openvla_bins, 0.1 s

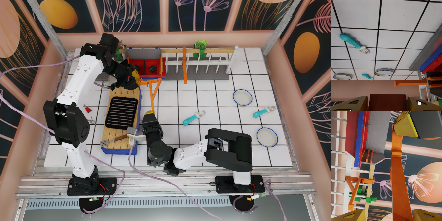R -55 18 842, -11 -89 45, -19 -42 -89, 37. L -119 -120 898, 60 29 74, -12 -89 44, 26. Camera 945, 0 -48 -88

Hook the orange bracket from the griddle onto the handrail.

128 123 128 128 126 129 99 128 128 128 128 128 128 36
